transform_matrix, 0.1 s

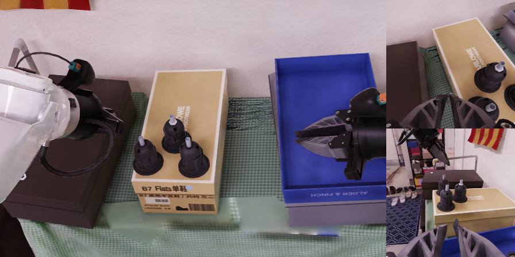R 552 -2 213, 17 93 -34, 98 -18 -1, 15. L 603 317 203, 57 -20 -79, -34 -94 0, 11. Camera -2 3 957, 61 18 -78, 11 -98 -14
right matrix: 0.066 0.984 0.168 0.552 0.329 -0.180 0.927 -0.002 0.942 -0.006 -0.336 0.213; gripper: 0.015
left matrix: 0.747 -0.336 0.574 0.603 -0.268 -0.942 -0.204 0.317 0.609 -0.002 -0.793 0.203; gripper: 0.011

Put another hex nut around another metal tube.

right matrix: 0.066 0.984 0.168 0.552 0.328 -0.181 0.927 -0.002 0.942 -0.006 -0.335 0.213
left matrix: 0.717 -0.346 0.605 0.590 -0.258 -0.938 -0.231 0.287 0.648 0.009 -0.762 0.214; gripper: 0.000
